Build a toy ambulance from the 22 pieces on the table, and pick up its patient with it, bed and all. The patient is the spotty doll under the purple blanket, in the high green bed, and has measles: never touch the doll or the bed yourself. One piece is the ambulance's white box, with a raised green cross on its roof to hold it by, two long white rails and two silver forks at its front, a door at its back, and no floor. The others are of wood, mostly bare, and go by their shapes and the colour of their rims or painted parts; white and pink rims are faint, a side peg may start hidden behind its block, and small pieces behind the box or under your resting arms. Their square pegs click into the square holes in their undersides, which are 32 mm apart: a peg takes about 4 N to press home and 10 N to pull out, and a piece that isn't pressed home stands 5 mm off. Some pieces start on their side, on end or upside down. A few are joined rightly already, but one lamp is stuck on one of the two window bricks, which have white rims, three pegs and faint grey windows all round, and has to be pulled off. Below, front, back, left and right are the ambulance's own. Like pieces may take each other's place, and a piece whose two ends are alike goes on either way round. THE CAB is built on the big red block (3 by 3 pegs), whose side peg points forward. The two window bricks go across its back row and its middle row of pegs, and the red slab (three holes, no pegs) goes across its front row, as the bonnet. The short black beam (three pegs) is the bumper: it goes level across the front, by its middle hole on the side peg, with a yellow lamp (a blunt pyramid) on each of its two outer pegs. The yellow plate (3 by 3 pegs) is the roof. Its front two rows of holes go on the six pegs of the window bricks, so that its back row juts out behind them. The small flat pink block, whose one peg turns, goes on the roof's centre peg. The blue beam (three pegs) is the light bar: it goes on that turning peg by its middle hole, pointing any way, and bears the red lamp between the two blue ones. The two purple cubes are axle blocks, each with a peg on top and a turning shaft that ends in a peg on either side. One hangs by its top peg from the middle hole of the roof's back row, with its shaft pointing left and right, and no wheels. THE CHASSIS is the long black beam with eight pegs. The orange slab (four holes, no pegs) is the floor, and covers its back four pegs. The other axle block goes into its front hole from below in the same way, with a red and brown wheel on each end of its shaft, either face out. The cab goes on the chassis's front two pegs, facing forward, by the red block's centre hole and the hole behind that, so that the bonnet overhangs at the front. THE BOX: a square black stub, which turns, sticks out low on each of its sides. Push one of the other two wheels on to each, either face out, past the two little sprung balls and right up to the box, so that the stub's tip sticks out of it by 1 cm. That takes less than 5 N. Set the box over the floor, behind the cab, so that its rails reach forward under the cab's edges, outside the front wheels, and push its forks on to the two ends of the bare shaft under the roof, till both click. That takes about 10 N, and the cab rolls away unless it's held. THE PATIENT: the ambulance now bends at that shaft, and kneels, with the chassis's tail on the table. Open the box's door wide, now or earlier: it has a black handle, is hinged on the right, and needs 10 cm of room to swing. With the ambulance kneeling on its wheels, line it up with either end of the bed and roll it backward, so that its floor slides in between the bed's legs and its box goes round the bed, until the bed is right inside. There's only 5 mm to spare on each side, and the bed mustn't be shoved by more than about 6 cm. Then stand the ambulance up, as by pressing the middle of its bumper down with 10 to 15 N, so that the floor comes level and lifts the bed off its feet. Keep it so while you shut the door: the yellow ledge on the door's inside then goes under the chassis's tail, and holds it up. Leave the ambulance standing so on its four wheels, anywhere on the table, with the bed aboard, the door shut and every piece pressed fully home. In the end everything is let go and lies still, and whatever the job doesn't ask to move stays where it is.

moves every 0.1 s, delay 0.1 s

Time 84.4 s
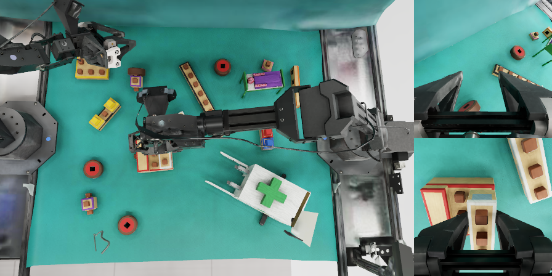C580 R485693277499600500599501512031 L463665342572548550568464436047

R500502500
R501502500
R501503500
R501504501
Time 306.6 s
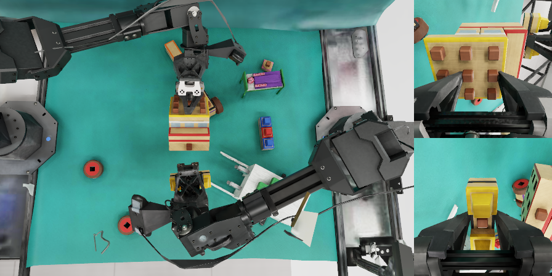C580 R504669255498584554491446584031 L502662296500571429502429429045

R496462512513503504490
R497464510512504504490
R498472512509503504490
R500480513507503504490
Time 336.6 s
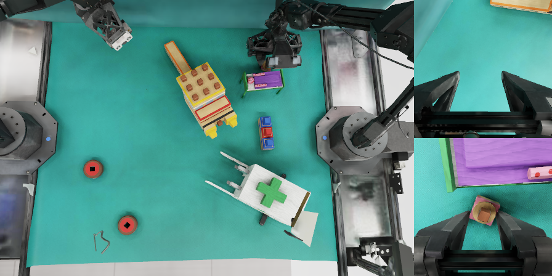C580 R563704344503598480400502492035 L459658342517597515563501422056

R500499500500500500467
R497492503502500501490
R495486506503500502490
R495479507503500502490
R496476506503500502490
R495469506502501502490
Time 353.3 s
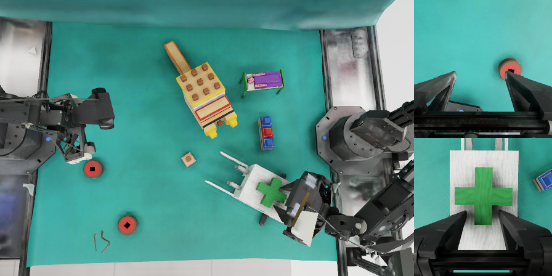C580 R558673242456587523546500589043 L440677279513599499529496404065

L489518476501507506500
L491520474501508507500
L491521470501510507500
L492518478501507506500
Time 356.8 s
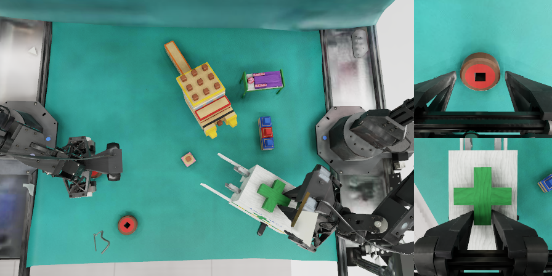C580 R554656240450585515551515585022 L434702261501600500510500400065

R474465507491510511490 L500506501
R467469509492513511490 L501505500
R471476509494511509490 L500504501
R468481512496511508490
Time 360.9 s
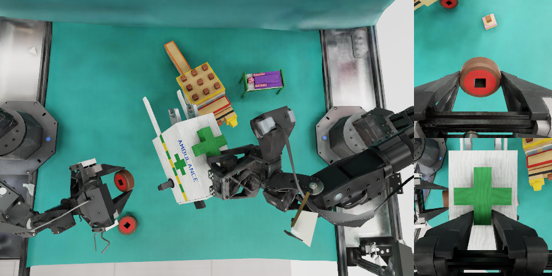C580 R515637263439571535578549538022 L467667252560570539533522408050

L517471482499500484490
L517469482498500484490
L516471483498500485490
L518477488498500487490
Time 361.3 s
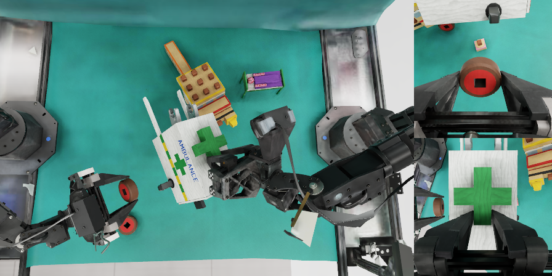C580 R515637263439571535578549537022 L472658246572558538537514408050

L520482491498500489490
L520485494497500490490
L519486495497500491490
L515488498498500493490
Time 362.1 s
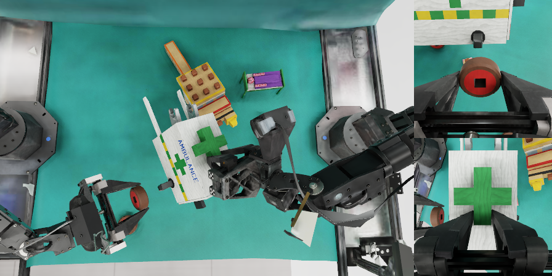C580 R515637263439571535578549537022 L479656244579551535537507407050

L504497503
L503498504501499499490
L503498503
L503497504
L503497503
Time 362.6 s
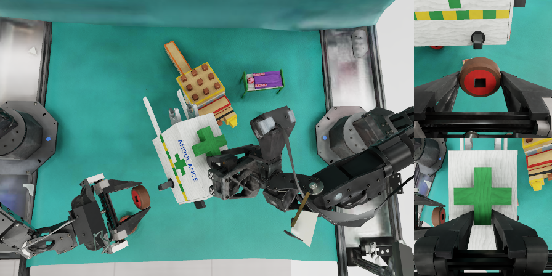C580 R515637263439571535578549537022 L479656244579551535537507407050

L503496503
L502497503
L502497502
L501498501
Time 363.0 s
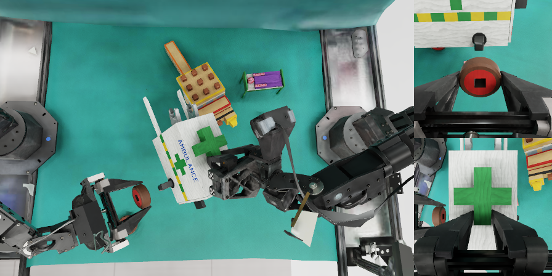C580 R515637263439571535578549537022 L479656245579550536537508408050

hold
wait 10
L505494500
L508491500499500499490
L510489500
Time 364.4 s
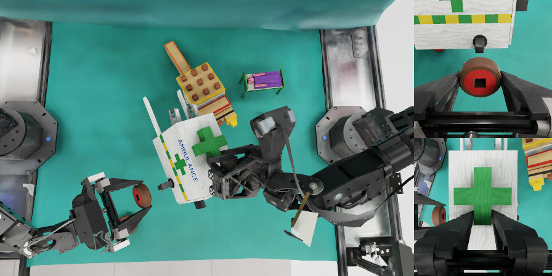C580 R515637263439571535578549537022 L480654245579549536538507408050

L510489502
L510489502
L510489502499500499490
L508494502
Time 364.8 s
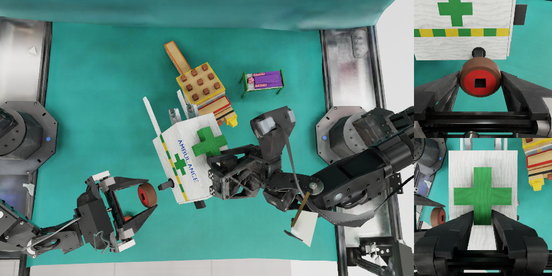C580 R515637263439571535578549537022 L484651246579549536538506408050

L506498502
L505500502
L505500501
L506501502
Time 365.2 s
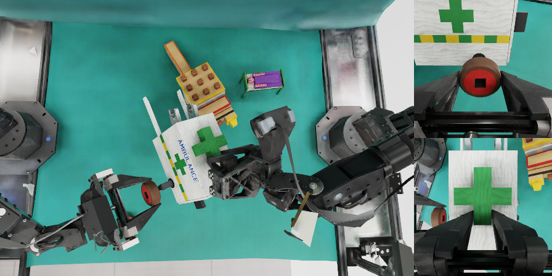C580 R515637263439571535578549537022 L485650246580549536539505408050

L506503501
L504504501
L501506502502500501490
L500506501
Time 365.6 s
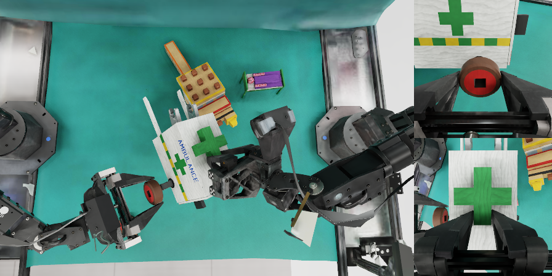C580 R515637263439571535578549537022 L486651247580549536538505408050

L500504501
L500504500
L500504501
L500504501
L500504500
L500504500
L500503501
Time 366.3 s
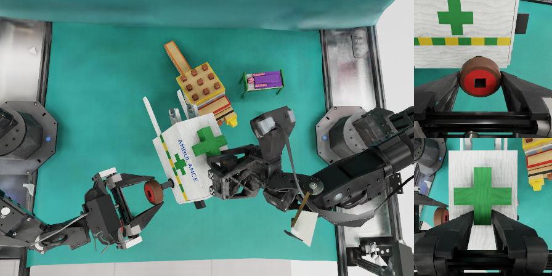C580 R515637263439571535579549537022 L486651247579549536538506408050

hold
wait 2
L496497499
L493495498500501501490
L495498499500501502490
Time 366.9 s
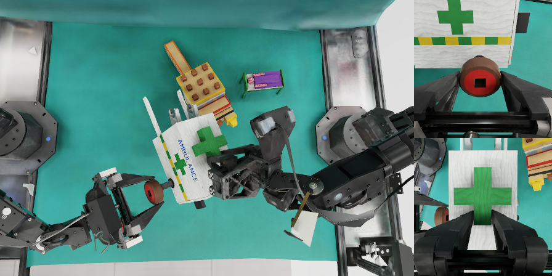C580 R515637263439571535579549537022 L486652247579549537539508408050

L498500499
L500501498500500500490
L501502499
L502502500
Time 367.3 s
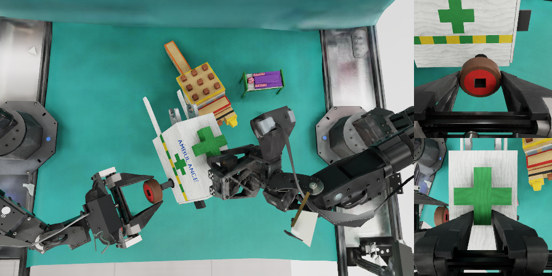C580 R515637263439571535579549537022 L486652247579549537538509408050

L501502499
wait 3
L501500500
hold
L501500500
L502499500
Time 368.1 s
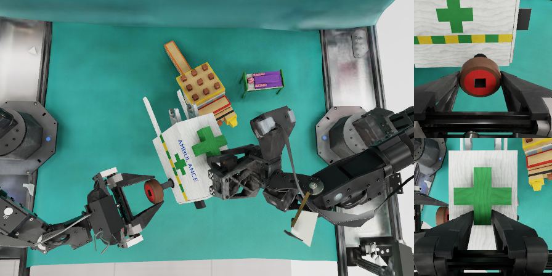C580 R515637263439571535579549537022 L486652247579549537538509408050

L502500501
L502501500
L502500501
L502500501
L502500501
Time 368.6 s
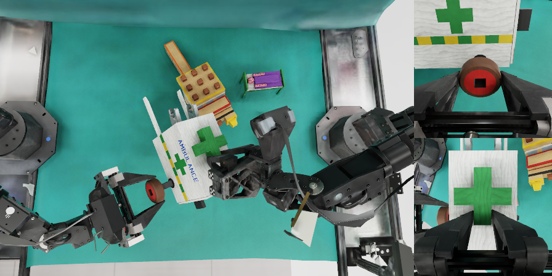C580 R515637263439571535579549537022 L487653248579549537538509408050

L502500500
L503501501
L503501501
L504502502
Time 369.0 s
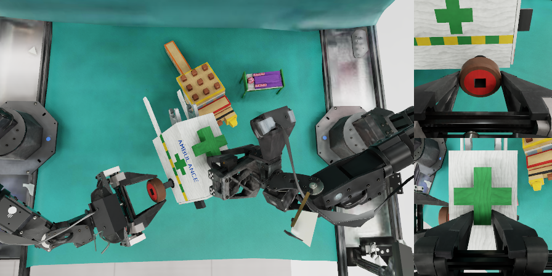C580 R515637263439571535579549537022 L487653248579549537538509408050

L504501502
L504502502
L505502502
L505502503
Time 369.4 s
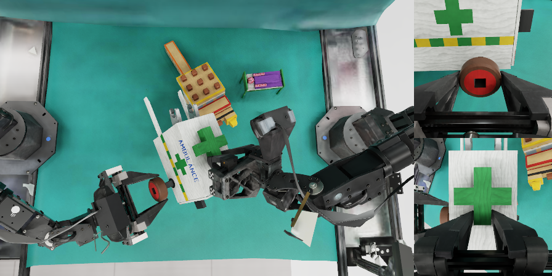C580 R515638263439571535579549537022 L488654248579549537538509408050

L506502503
L505502503
L506502502
L505502502
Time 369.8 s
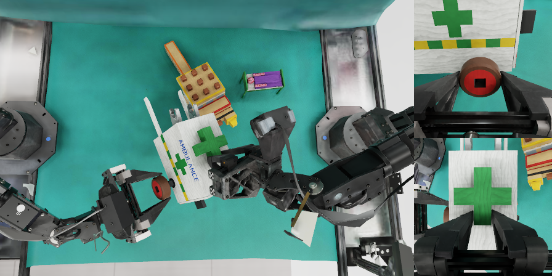C580 R515638263439571535579549537022 L490655249579549537538509408050

L505502502
L505501501
L505501501
L506502502
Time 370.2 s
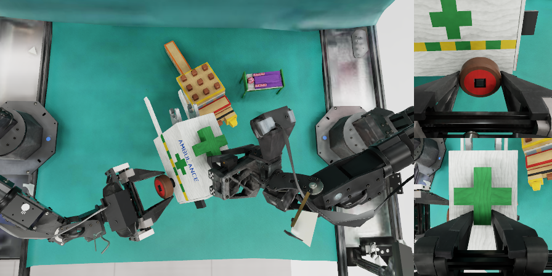C580 R515638263439571535579549537022 L491656250579549537538509408050

L506501502
L505502502
L505501501
L505501502
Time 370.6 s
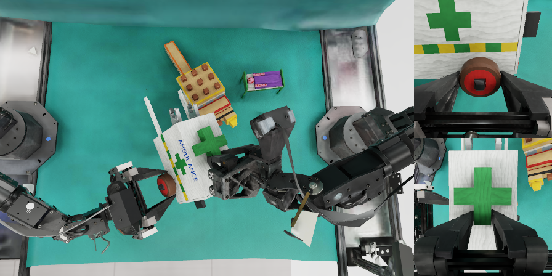C580 R515637263439571535579549538022 L493657251579549537538509408050

L505501501
L505501501
L506502503
L500500500500500500490
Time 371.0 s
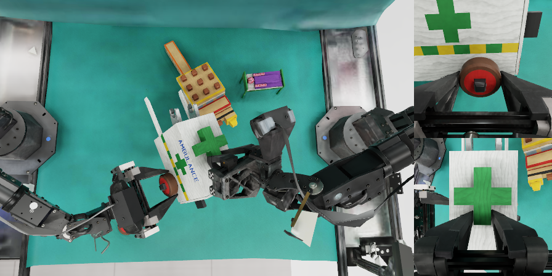C580 R515638263439571535579549538022 L494658251579549537537509408050

L500500500
hold
hold
L500500500500500500516
L500500500500500500516
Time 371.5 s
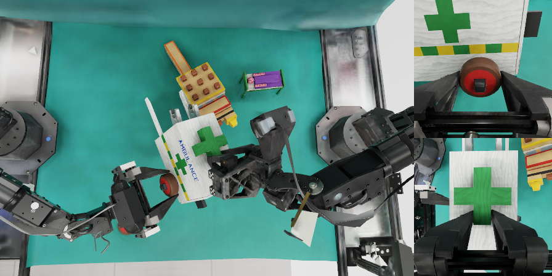C580 R515638263439571535579549538022 L494658251579549537537509408051

L500500500500500500514
hold
hold
hold
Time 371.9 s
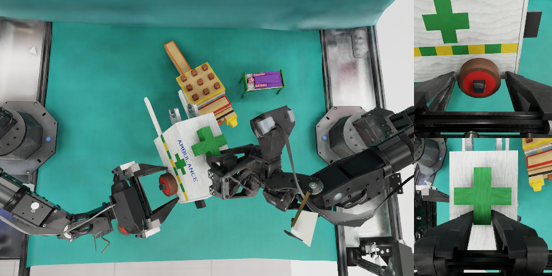C580 R515637263439571535578549537022 L494658251579549537537509408065

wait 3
L494497500
L488497498
L482492494
L477486490
L474482485
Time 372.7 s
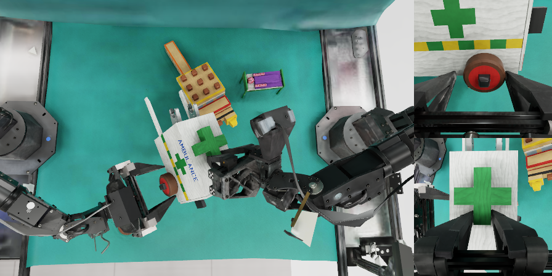C580 R515637263439571535579549537022 L491657251578549538539510408065

L473482485
L472482486
L472483486
L474486485499502502500
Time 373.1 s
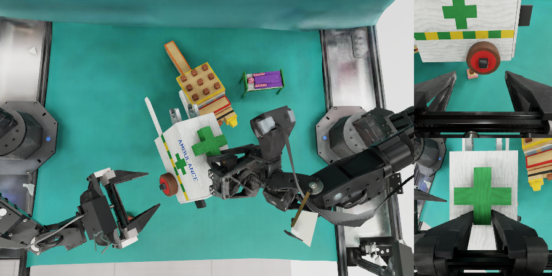C580 R515637263439571535579549537022 L481651246578549538539509408065

L475489483498503504500
L479506484498503510500
L483521484498504514500
L485530485497504517500
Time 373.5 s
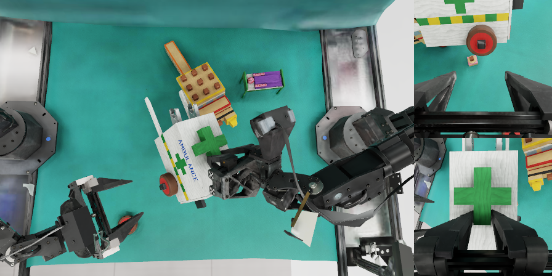C580 R515637263439571535579549537022 L474653243574557536536512407065

L486536484496504519500
L485536482494505519500
L484535481493505519500
L484534481492505519500
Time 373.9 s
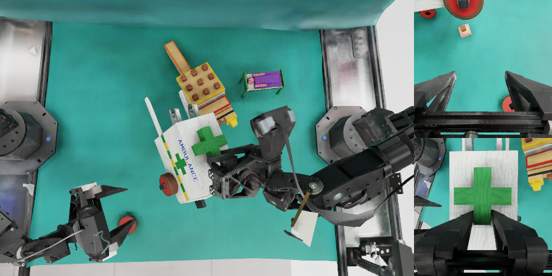C580 R515637263439571535579549537022 L468666237560575529527515405065

L484533481492504519500
L483531478490504518500
L482530476489504517500
L483528474488504516500
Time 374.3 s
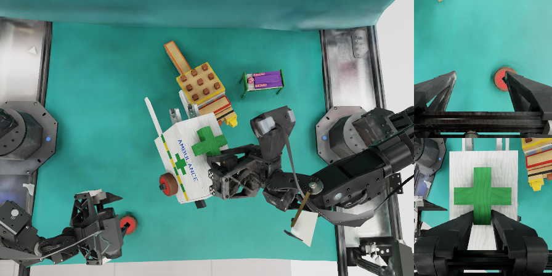C580 R515637263439571535579549537022 L462678231542589519519512402065

L485525476488503514500
L490516481490502509500
L495515487493501506500
L497516491495501505500
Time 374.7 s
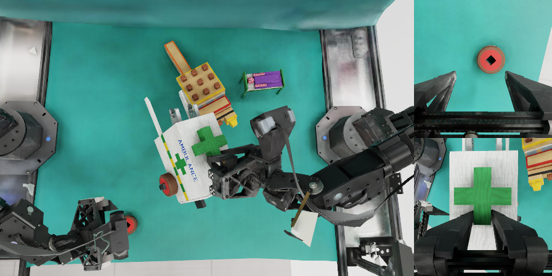C580 R515637263439571535579549537022 L458685225531595508515504401065

L497518494497501504500
L497515495497501503500
L497513497498501503500
L497510498498501503500
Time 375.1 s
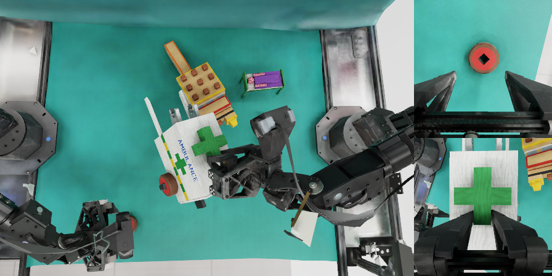C580 R515637263439571535579549537022 L458690223527596505514501401065

L498510499
L499510500
L499508500
L499504500
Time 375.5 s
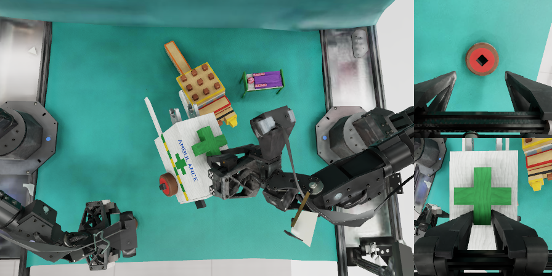C580 R515637263439571535579549537022 L458692223526596504514501401065

L501501498499500500500
L500500498
L500499498
L500499498
L500499498
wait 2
L500499498
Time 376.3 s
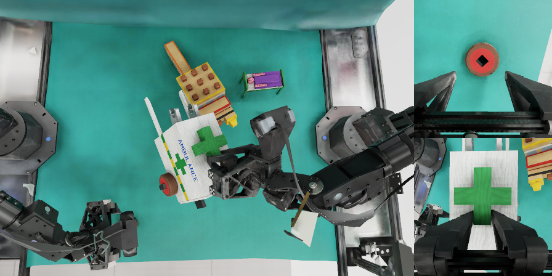C580 R515637263439571535579549537022 L458693223526597504514501401065

hold
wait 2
L504507499499502499500
L507514499499503499500
L507520501
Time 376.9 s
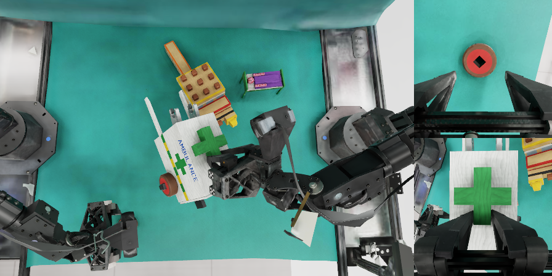C580 R515637263439571535579549537022 L459695222527596502512498401065

L505520503
L503517503
L502516503
R500485498500497500490 L500512503
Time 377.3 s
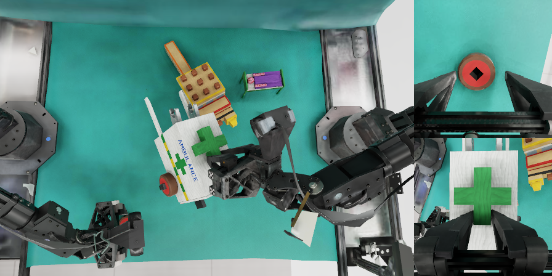C580 R515637263439571535579549537022 L461700222527596501511498401065

R500470496500494500490 L499511503
R500471497500495501490 L499507504
R502482497502492499490 L498505504
R504493496506488495490 L498504504
